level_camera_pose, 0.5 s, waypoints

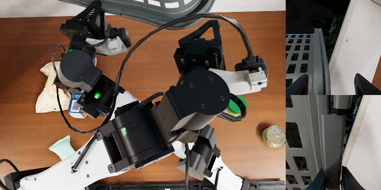R -105 428 374, 28 -10 96, 30 95 2, 18. L 123 358 248, 39 10 91, 34 91 -24, 50. Camera 895, -1 93 36, 100 1 0
R474607344528490596530595502018 L531590312539510591534591476050

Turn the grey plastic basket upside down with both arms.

R480623338515496599519598501000 L512586304565523573560543433050
